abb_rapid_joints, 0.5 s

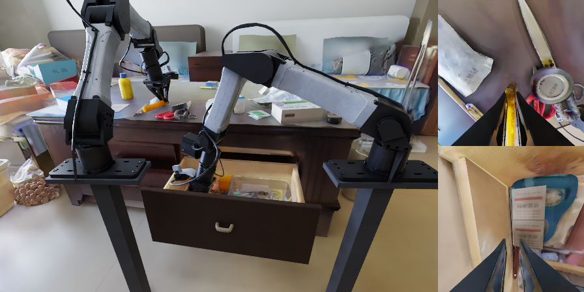R joints 64 160 93 -14 -22 -13, 147 126 306, -27 29 -92, 93 -16 -32, 23. L joints 1 132 110 -60 8 27, 483 296 567, 15 -14 -98, -45 -89 6, 16. Camera -408 1 801, 89 7 -45, 6 -100 -3
T_ROB_R: MoveAbsJ [63.5,160.1,93.3,-14.3,-21.8,-12.5], vmax, fine, tool0;
T_ROB_R: g_MoveTo 22.9;
T_ROB_L: MoveAbsJ [1.4,132.2,110.3,-59.5,8.2,27.1], vmax, fine, tool0;
T_ROB_L: g_MoveTo 16.1;

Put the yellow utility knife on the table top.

T_ROB_R: MoveAbsJ [63.5,160.1,93.3,-14.4,-21.9,-12.4], vmax, fine, tool0;
T_ROB_R: g_MoveTo 22.3;
T_ROB_L: MoveAbsJ [1.4,134.5,109.0,-55.1,5.8,26.4], vmax, fine, tool0;
T_ROB_L: g_MoveTo 0.0;
